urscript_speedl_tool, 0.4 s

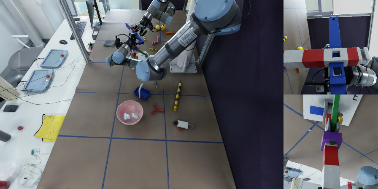R -67 720 1138, -58 65 -49, 64 0 -76, 59. L -59 666 1065, 40 1 92, 0 -100 1, 26. Camera 1016, -1 82 58, 100 2 0

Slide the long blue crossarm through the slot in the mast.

speedl(in_tool([0.000, 0.000, 0.000, 0.00, 0.00, 0.00]), a=5) # right
rq_move(81) # right
speedl(in_tool([0.017, 0.000, 0.013, 0.00, 0.00, 0.00]), a=5) # left
rq_move(255) # left
